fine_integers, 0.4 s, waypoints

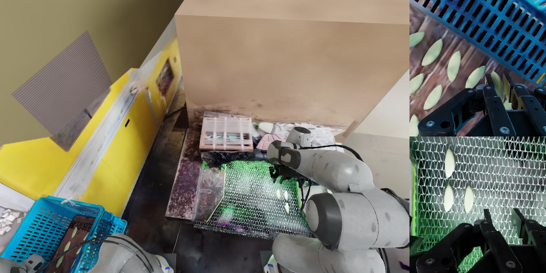R 379 -331 143, -23 11 -97, 14 99 8, 32. L -50 800 -24, -16 -9 -98, -38 92 -2, 18. Camera -77 33 1129, 62 1 -79, -2 -100 -3
37918,-33076,14255,-1913,-28942,-1469,3170,-4968,79956,-2444,5762,-29137,838,1798

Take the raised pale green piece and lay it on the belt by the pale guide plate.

37914,-33083,14238,-1914,-28947,-1468,3137,-2631,78038,2250,4224,-30169,700,0
